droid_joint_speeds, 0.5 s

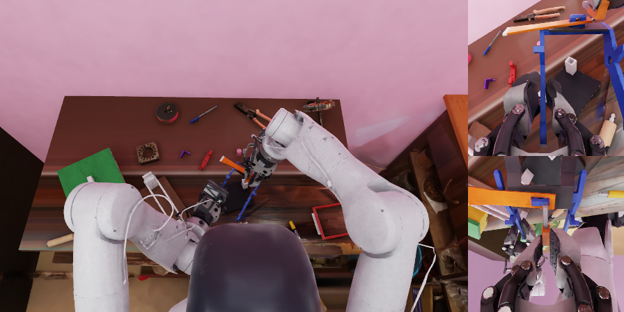R joints 50 -86 -64 -75 113 38 54, 453 -49 206, -12 35 -93, -47 -84 -26, 8. L joints -39 -87 65 -127 -69 35 66, 438 39 152, 85 -41 -33, -49 -84 -24, 6. Camera 78 14 1111, 45 -2 -90, -1 -100 1

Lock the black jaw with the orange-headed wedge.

[-0.02, -0.02, 0.02, 0.01, 0.05, 0.01, 0.04, 1.00, -0.01, -0.02, 0.01, 0.00, -0.01, -0.01, 0.01, 1.00]
